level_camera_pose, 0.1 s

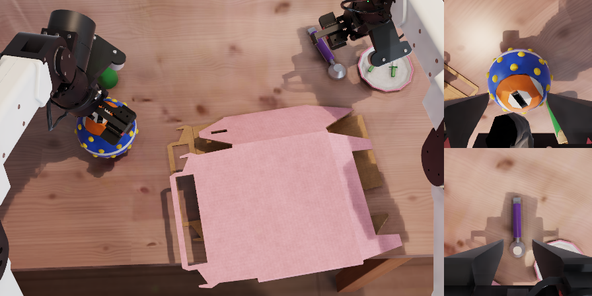R 214 789 556, -14 94 31, 91 0 41, 39. L -200 781 383, 9 98 16, -81 -1 58, 78. Camera 885, 0 92 39, 100 0 0
R554697389486594531591500541039 L450695346509598516419499558078

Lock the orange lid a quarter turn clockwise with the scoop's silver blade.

R554697389486594531591500541040 L450693346510598517419499558078
